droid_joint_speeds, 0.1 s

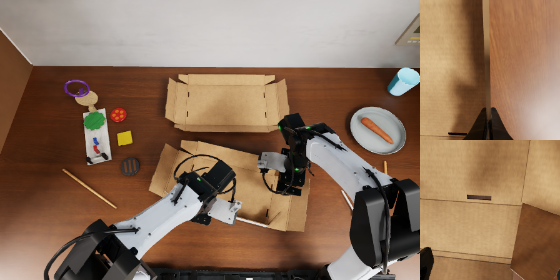R joints 15 105 70 -60 -2 -62, 289 -163 59, -10 2 -99, 97 -22 -11, 95. L joints -40 88 50 -49 -3 63, 197 88 54, 5 0 -100, -97 24 -5, 3. Camera 42 55 868, 42 2 -91, 2 -100 -1

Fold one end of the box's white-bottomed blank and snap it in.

[-0.27, -0.47, -0.04, -0.24, 0.03, -0.34, 0.00, 0.00, 0.00, 0.00, 0.00, 0.00, 0.00, 1.00]
